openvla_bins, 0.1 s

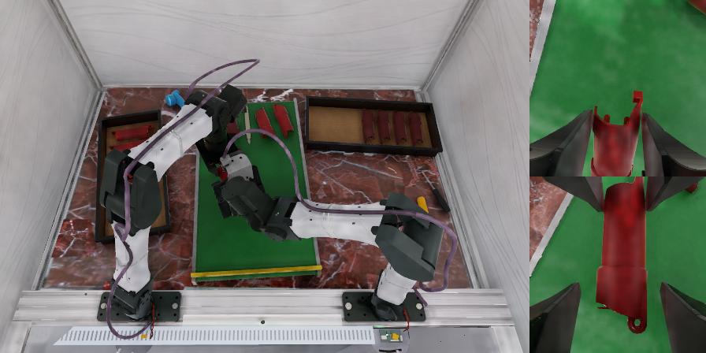R -78 40 936, -42 -42 80, 88 -40 25, 64. L -116 -26 981, -10 34 93, 88 -41 25, 37. Camera 952, 1 -51 -86

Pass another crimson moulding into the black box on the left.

128 128 128 128 128 128 185 128 128 128 128 128 128 45
